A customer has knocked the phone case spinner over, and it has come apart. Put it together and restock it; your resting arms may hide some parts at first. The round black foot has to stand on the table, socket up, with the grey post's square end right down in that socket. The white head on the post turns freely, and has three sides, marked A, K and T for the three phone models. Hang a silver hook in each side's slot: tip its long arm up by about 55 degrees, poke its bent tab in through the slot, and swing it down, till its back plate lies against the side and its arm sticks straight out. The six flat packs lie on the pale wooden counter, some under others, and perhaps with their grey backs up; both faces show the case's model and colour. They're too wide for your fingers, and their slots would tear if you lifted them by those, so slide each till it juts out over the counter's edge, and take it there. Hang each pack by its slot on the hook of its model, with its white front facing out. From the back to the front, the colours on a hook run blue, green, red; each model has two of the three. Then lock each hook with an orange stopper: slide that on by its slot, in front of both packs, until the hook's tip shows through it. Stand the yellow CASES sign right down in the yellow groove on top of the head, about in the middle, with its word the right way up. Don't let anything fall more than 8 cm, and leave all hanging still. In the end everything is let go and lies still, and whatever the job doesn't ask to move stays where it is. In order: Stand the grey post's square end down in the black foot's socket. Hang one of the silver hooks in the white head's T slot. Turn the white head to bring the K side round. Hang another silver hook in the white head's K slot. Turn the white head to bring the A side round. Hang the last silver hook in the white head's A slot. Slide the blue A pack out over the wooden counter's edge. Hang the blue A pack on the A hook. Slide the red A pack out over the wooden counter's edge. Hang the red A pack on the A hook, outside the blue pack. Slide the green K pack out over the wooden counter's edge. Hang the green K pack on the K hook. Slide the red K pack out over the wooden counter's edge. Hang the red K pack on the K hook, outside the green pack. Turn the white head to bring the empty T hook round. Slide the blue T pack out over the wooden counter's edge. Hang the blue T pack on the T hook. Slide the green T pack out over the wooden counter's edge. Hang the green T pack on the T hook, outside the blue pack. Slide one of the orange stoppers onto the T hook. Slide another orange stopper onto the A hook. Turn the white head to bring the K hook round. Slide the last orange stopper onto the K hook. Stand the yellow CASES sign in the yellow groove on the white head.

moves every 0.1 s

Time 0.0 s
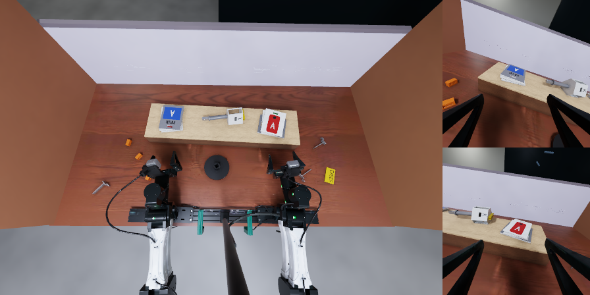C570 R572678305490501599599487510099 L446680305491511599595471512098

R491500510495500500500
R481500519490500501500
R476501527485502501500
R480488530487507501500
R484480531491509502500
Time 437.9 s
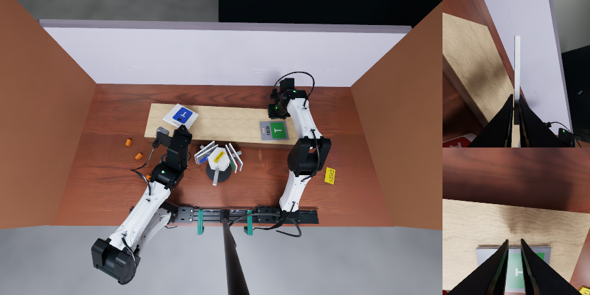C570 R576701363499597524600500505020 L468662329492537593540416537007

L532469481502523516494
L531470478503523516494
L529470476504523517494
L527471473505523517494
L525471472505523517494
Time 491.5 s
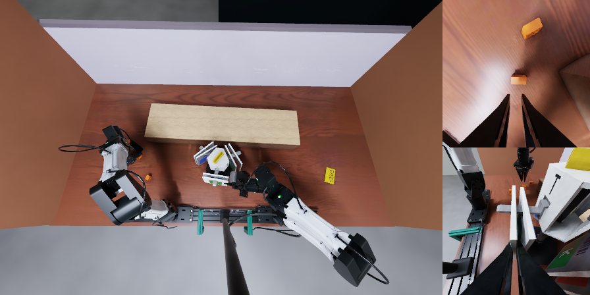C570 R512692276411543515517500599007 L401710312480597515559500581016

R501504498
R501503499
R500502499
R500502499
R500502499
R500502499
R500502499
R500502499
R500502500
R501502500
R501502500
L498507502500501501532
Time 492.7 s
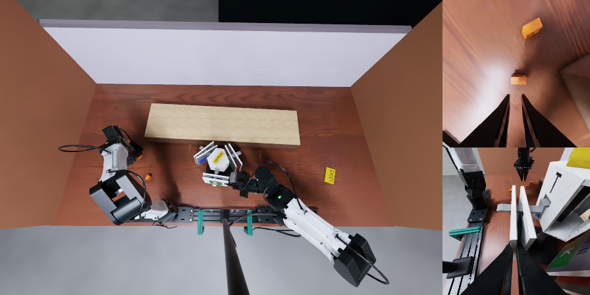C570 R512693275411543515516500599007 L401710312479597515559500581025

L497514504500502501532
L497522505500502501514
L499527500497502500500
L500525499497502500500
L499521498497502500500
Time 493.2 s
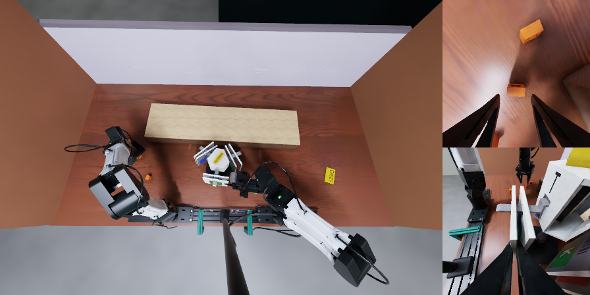C570 R512693275411543515516500599007 L399716315478596518559499581047

L499518497
L499516497497502500500
L500515497
L500515497
L500515496
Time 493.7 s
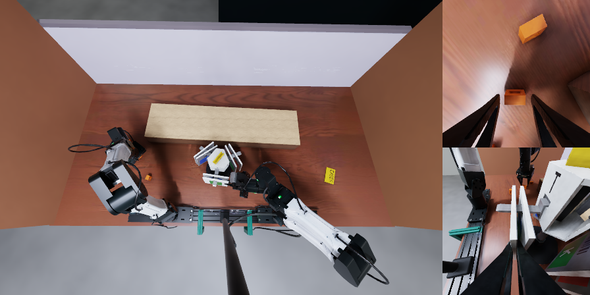C570 R512693275411543515516500599007 L398720316478596517560499580047

L500514496
L501511495
L501508495
L501507495498500500500
L501506496
L501506496
L501506496
L501506496
L501506496
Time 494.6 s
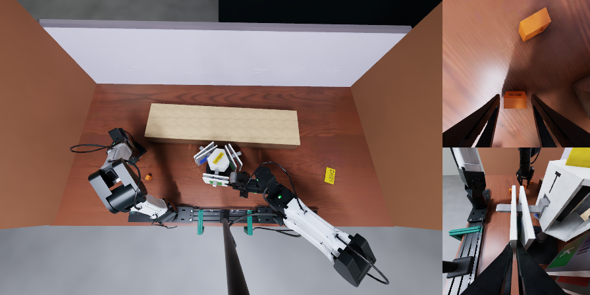C570 R512693275411543515516500599007 L398722316478596517560500580047

L500506496
L500504497
L500502499
hold
hold
R501500500499500499514
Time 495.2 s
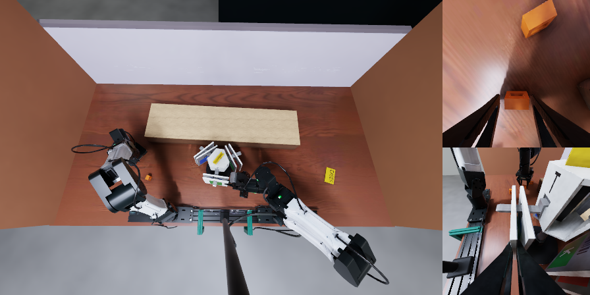C570 R512693275411543515516500599008 L399723315478596516560500580047

R502500500499500499510
R502498501500499500506
R500495502
R499494501
R498494500
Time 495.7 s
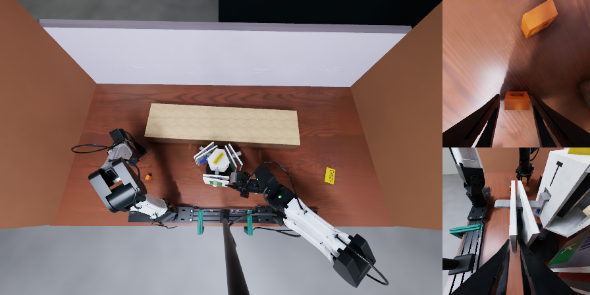C570 R513694275412545514517502599016 L399723315478596516560501580047

R498494501
R498494501
R498493501
R498493501
R498493501
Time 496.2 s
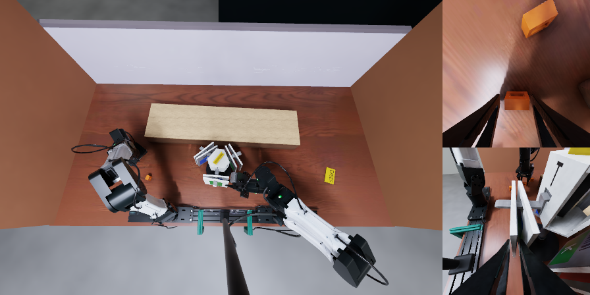C570 R513694275412545514517502599016 L399723315478596515560501580047

R498493501
R498493501
R498493501
R499493501
R499493501
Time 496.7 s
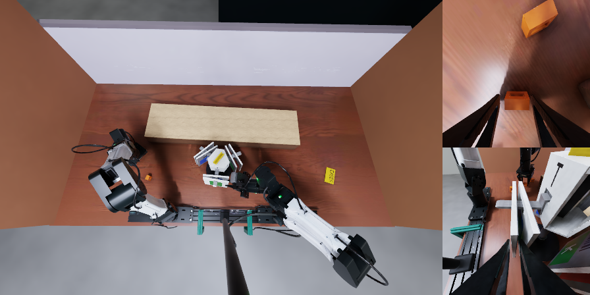C570 R513694275412545514516502599016 L399723315478596515560501580047

R498494501
R498495501
R498495502
R498495502
R498495501
R498494502
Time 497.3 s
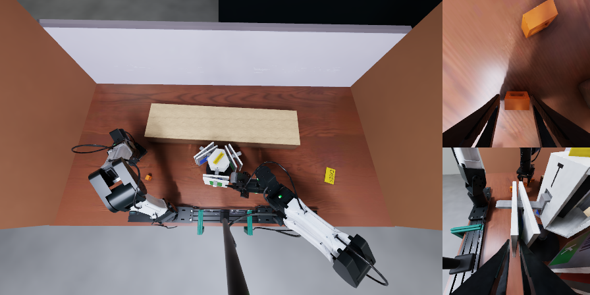C570 R513694275412545513516502599016 L399723315478596515560501580047

R499494502
R498494502
R498494502
R498495501
R498494501
R498495501
R498495501
R501494501 L500499500500500500469
R505492501 L500500500500500500469
R509490500 L500500500501500500486
R510486499503500502500 L500500500501500500487
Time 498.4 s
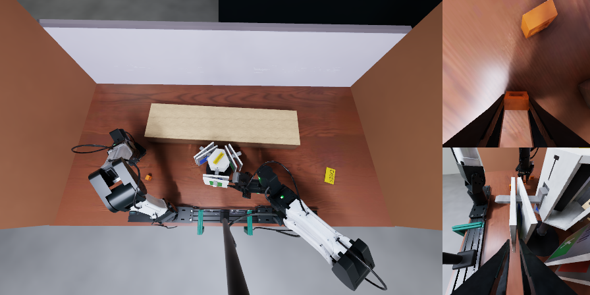C570 R516695274412546514517503598016 L399723315478596516560501580031

R509483496504498503500 L501499499500500500487
R508482493504496503500 L501499499
R505481483506493505500 L501492499
R502480475508490507500 L501484499
R498481469508488508500 L510473502500502499490
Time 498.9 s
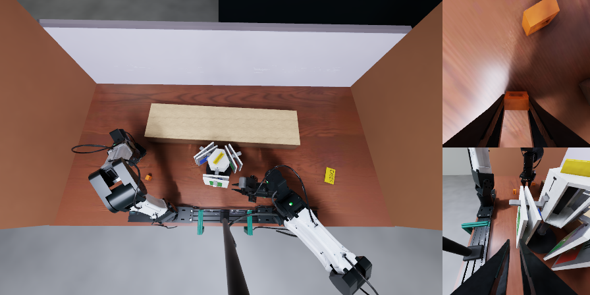C570 R520689269409541512512497599016 L400723313480597513560502580031

R496488465505487506500 L517461507502504500490
R497497474501491503500 L510462514505503502490
R499503486499495501500 L516462521508505504490
R500506494497499499500 L525467518506505502490
R500506495497499499500 L535468516505507501490
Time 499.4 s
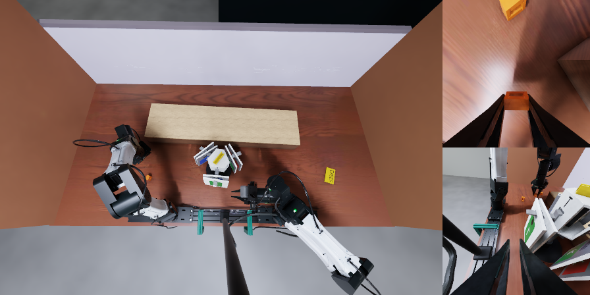C570 R519686263407536506503493600016 L410715314482598512567503574031

R500505496 L523472514505504502490
R500505496 L524473511505503502490
R500505496 L529474508504504501490
R500505497 L537471508505506501490
R500505497 L528475508506504501490
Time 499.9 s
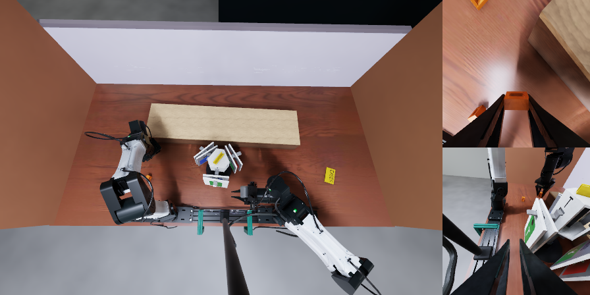C570 R519686262407536506503493600016 L423710316484598514575503566031

R500505496 L529476503505504501490
R500505497 L533478497503505500490
R500505497 L540477495502507500490
R500505496 L530481496503504500490
R500505496 L529483492503504500490
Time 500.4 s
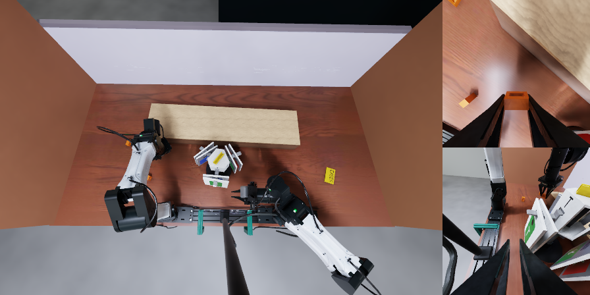C570 R519686262407536506503493600016 L437704315486597517582502557031

R500505497 L531483487502505500490
R500505497 L537482484501507500490
R500505497 L528484488502505500490
R500505496 L526485485502505499490
R500505496 L528485480501506500490
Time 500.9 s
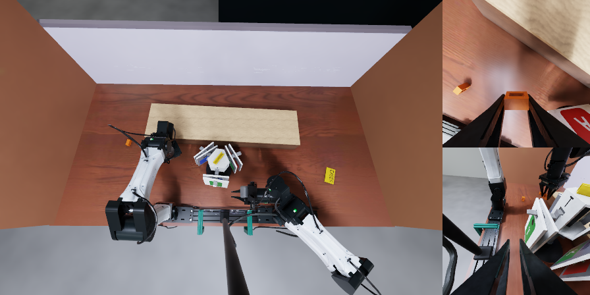C570 R519686262407536505503493600016 L450700310488598518588503547031

R500504497 L534484476501508500490
R500504497 L525486482502505500490
R500504497 L522487479502505499490
R500504497 L522487473501506500490
R500503498 L527485468501509500490
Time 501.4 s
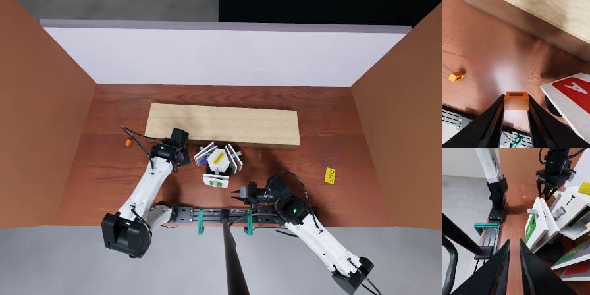C570 R519686262407536505503494600016 L462696300490598518594504533031

R500503498 L519487476502506500490
R500502498 L516488474502506499490
R500502498 L514489468500507500490
R500502498 L517488462500510500490
R500502498 L512490473502506500490
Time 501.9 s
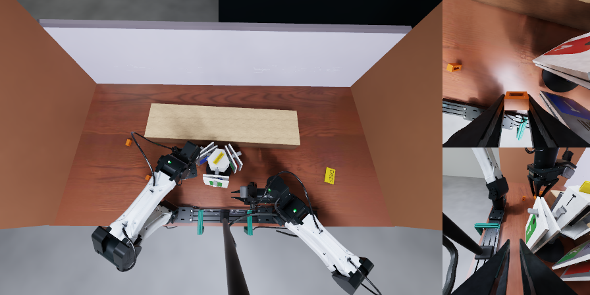C570 R519687262407536505503494600016 L470692287493598519599504517031

R500502498 L511490472502507500490
R500502499 L510490467501508500490
L511489462501510500490
L518488466502510499490
L524488470502509499490
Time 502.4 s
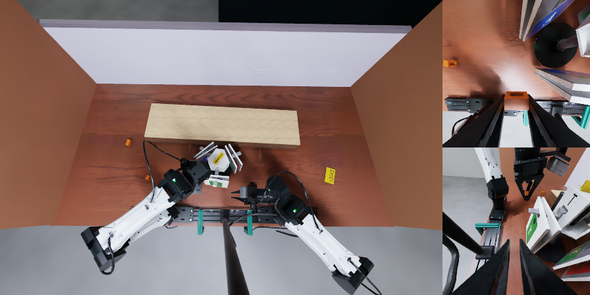C570 R519687262407536504503495600016 L477689273495598520600506496031

L526486475502506498490
L532485482502503497490
L536485487503500496490
L534488489502499496490
L526488492502497496490
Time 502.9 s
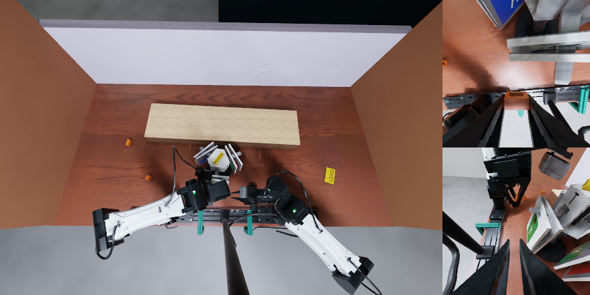C570 R519687261407537504502495600016 L489688265495598519598508484032

L524489497502497495490
L523489499502497495490
L522490500501498495490
L518490500501498495490
L515489503501498494490
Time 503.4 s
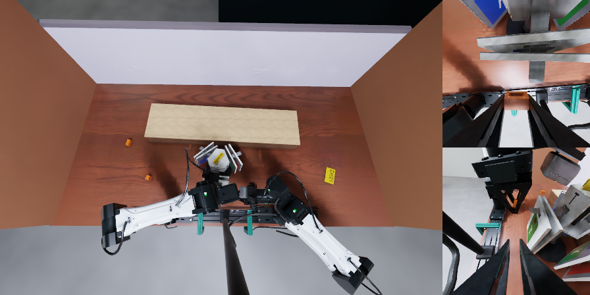C570 R519687261407537504502495600016 L495688264495598520599508485032

L513488505501498494490
L513487506501498494490
L512487507500499494490
L511487508500499494490
L510488506500500495490
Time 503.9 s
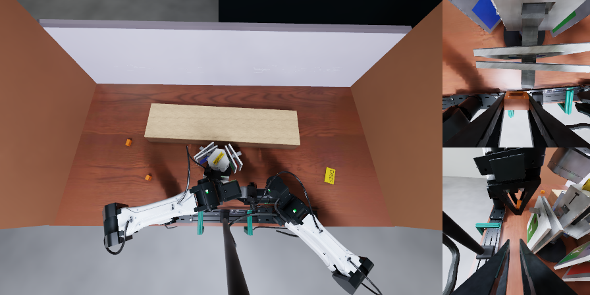C570 R519687261407537504502495600016 L497687266497598520599506486032

L509489503500500495490
L508490502500500495490
L507490502500500495490
L507490501500500496490
L506490501500499496490
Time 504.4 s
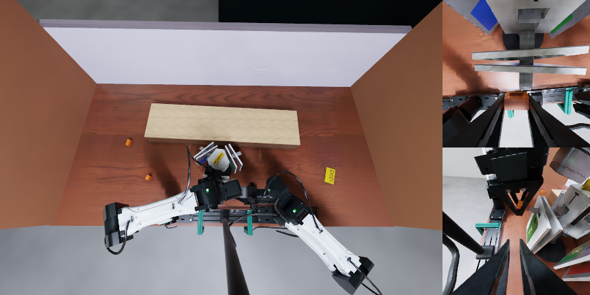C570 R519687261407537504503495600016 L498687266497598520599506486032

L507490501500499496490
L506490501500499495490
L506490501500499495490
L506490501500499495490
L506490500500499495490
L506490500500499495490
L505491500500499496490
L505491500500499496490
L505492500500499496490
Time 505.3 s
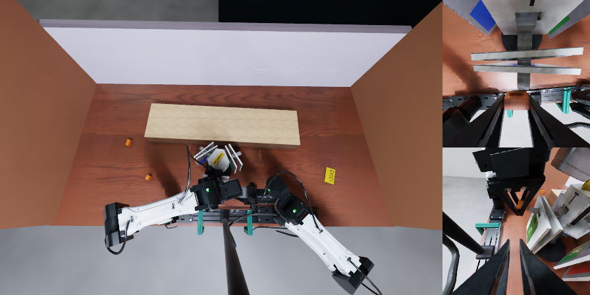C570 R519687261407537504503495600016 L498686266498598520599505486032

L504492500500499497490
L504492500500499497490
L504492500500499497490
L503493500500499497490
L503493500500499497490
L502495500
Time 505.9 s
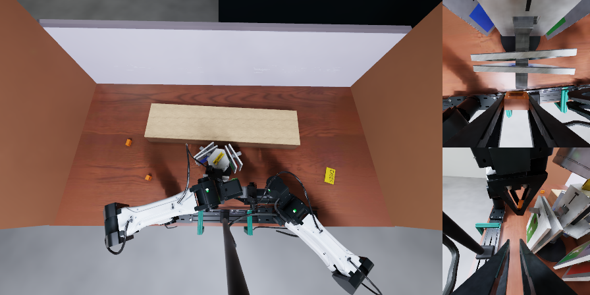C570 R519687261407537504503495600016 L499686267499598520599504486032

L502495500
L501495500
L501495500
L502495500
L501495500
L504494502499499497490
L506492503498499496490
L506493503499499496490
L506495502499500497490
L506497502
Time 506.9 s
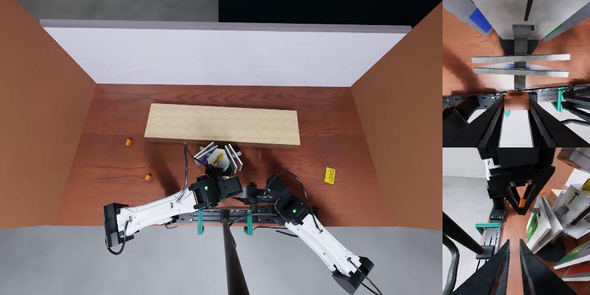C570 R519687261407537504503495600016 L500685267501598519599501487032

L506497502
L505496501
L503497500499501499490
L502499499
L502499499
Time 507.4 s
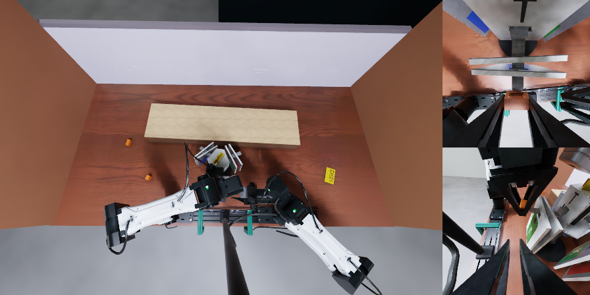C570 R519687261407537504503495600016 L501685268501598518599501487032

L502499499
L502499500
L502499500
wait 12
L500499502
L501498504500499499490
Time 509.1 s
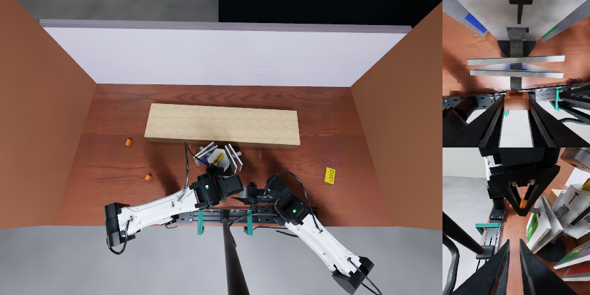C570 R519687261407537504503495600016 L501684268502598518599500487032

L501498506
L500499506
L500501507
L500501508
L501501507
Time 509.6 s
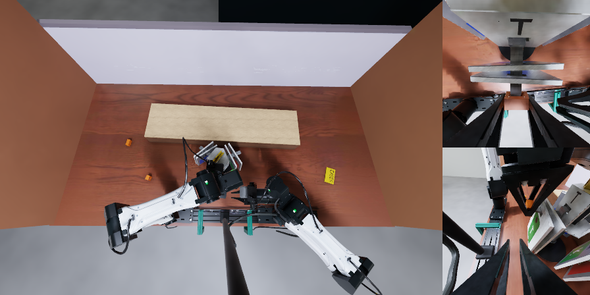C570 R519687261407537504503495600016 L501684271503598517599499488032

L501500507
L501499504
L500499502
L499501500
L498502499
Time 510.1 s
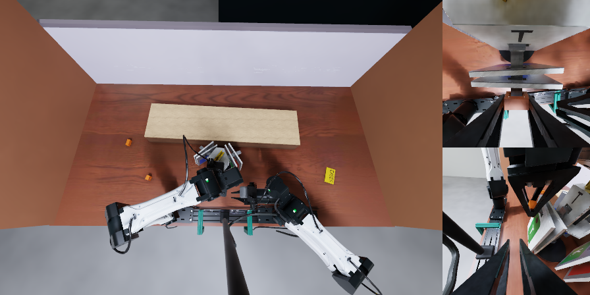C570 R519687261407537504503495600016 L502684272503598517599499487032

L498502499
L497502499
L497502499
L497502499
L497502499
L497502499
L497502499
L497502499
L497502499
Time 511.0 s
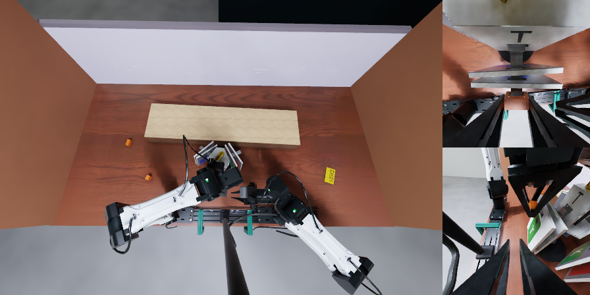C570 R519687261407537504503495600016 L502684272503598518599499487032

L497502499
L497502499
L498501499
hold
hold
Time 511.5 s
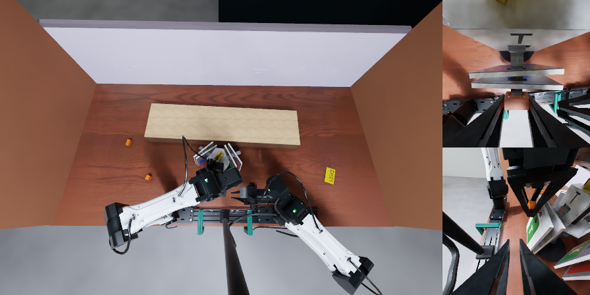C570 R519687261407537504503495600016 L501685272503598518599499487032

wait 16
L500501502
L500501504
L501501507
L502502509
L503502510501500500490
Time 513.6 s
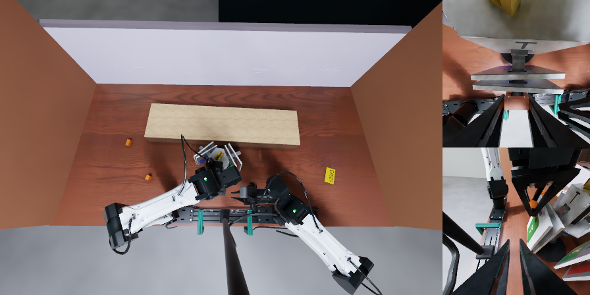C570 R519687261407537504503495600016 L501685273503598518599499488032

L504503510
L504503510
L504503510500500501490
L504503508
L504502506
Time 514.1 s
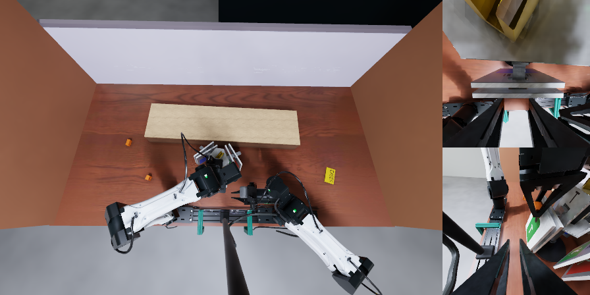C570 R519687261407537504503495600016 L501685275503598518599499489032

L505501505
L505501504
L505501504
L504501504
L505501504
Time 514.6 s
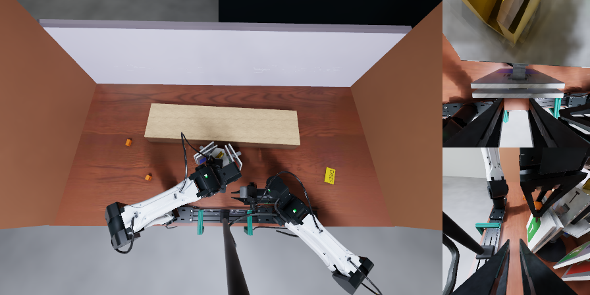C570 R519687261407537504503495600016 L501685276503598518599499489032

L505501504
L504501504
L504501504
L505501504
L505501504
L505501504
L504501504
L504501504
L504500504
L504499504
L504499503
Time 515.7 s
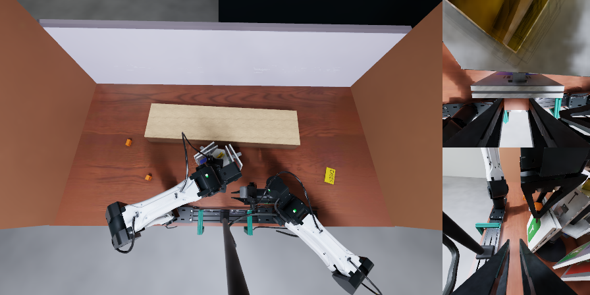C570 R519687261407537504503495600016 L501686276503598518599499489032

L504499503
L504499503
L504499503
L504499504
L503499503
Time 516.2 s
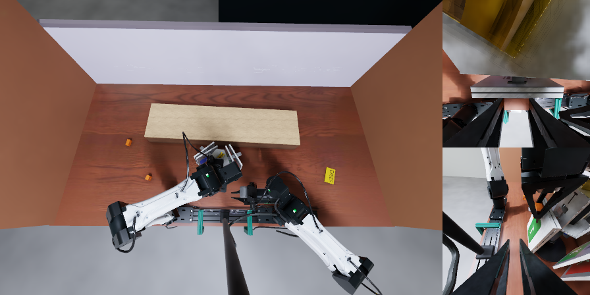C570 R519687261407537504503495600016 L501686276502598518599500489032

L503499503
L502499502
L502499502
L502499502
L502499502
L502499502
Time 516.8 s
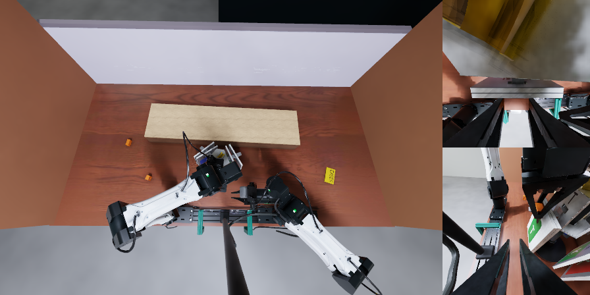C570 R519687261407537504503495600016 L501686276502598518599500489032

L502499502
L502499501
L502499501
hold
hold
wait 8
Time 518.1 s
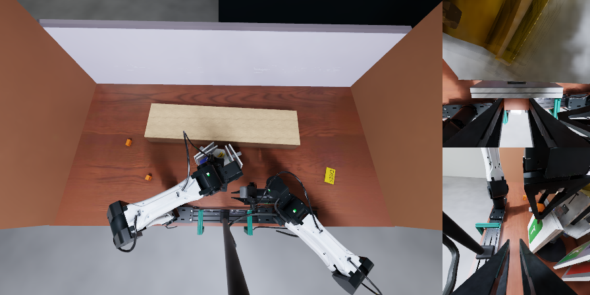C570 R519687261407537504503495600016 L502686277503598518599500489032

L500499499501500500519
L500500499501500500519
L500500499500500500513
hold
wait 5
L500494498
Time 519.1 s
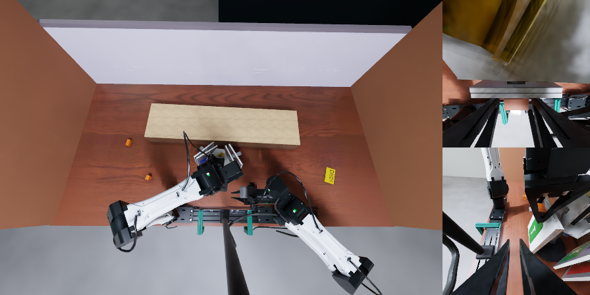C570 R519687261407537504503495600016 L502686277503598519599499489049

L499489497
L497482497500498500500
L494479497
L485479500501493499500
L475481503503488499500
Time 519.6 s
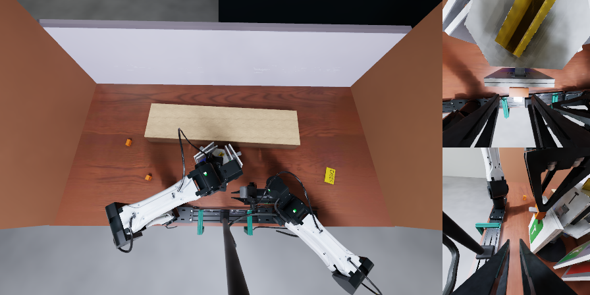C570 R519687261407537504503495600016 L500679276501598518600500491049

L464484506504484499500
L458486511505481499500
L459491511504482499500
L458499511503483501500
L455506510502483502500
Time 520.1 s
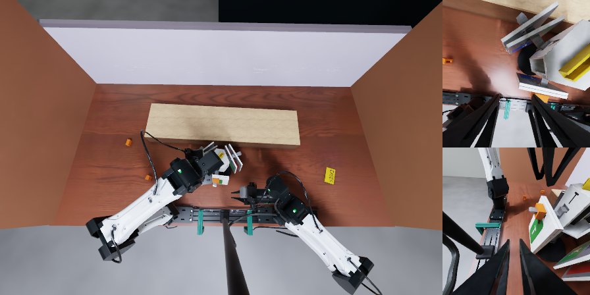C570 R519687261407537504503495600016 L485674282500597524599496515049

L455510509502484503500
L456515510502484504500
L459520512502485504500
L465521513501487504500
L465523511501487504500
